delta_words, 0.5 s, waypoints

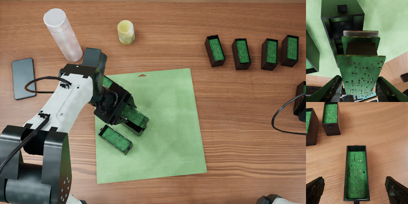R 494 769 289, 25 59 77, 95 1 -32, 75. L -67 762 248, 52 85 -6, 53 -27 81, 34. Camera 863, 0 94 35, 100 -1 0

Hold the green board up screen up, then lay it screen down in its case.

R right 0 tipaway 0 open 1 L left 6 down 10 near 5 tipnear 1 tipleft 2 close 11
